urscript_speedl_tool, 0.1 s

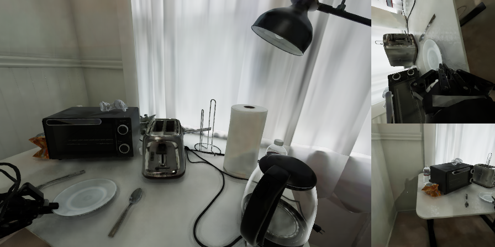R -369 381 323, 62 56 55, -38 83 -42, 5. Camera 416, 1 34 94, 100 -2 0

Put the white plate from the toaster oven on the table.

speedl(in_tool([-0.002, 0.006, 0.002, 0.02, 0.02, 0.04]), a=5)
rq_move(255)
